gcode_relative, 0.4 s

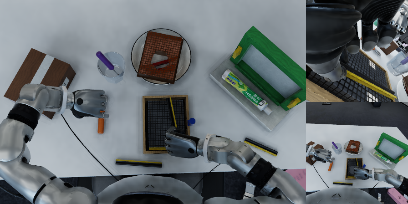R 198 -66 30, 42 9 -90, 20 -98 -1, 13, tips 8 -79 134, 6 -105 133, 13 -74 87, 27 -78 83, 40 -81 75. L 254 161 59, 0 1 -100, 1 -100 -1, 29, tips -4 74 134, -6 117 133, 5 79 82, 19 82 79, 34 82 75. Camera 61 -6 947, 25 1 -97, 4 -100 0

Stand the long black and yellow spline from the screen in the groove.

T1 G91 G1 X2.0 Y-0.3 Z34.0 A0.2 B0.4 C-0.7 S0.0
T2 G91 G1 X0.0 Y0.0 Z0.0 A0.0 B0.0 C0.0 S34.0
